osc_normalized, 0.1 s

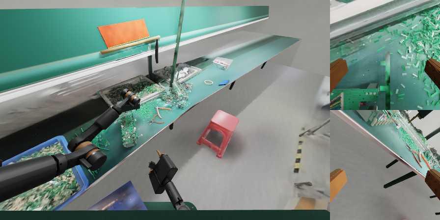R 373 54 42, 84 44 -32, 53 -52 67, 72. L 731 257 65, 44 16 -88, 34 -94 0, 72. Base. Camera 103 -1 661, 73 0 -69, 0 -100 0

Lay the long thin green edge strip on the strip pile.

[-0.035, 0.131, -0.025, -0.121, -0.171, 0.091, -1.00, 0.000, 0.000, 0.000, 0.000, 0.000, 0.000, -1.00, 0.000, 0.000, 0.000]
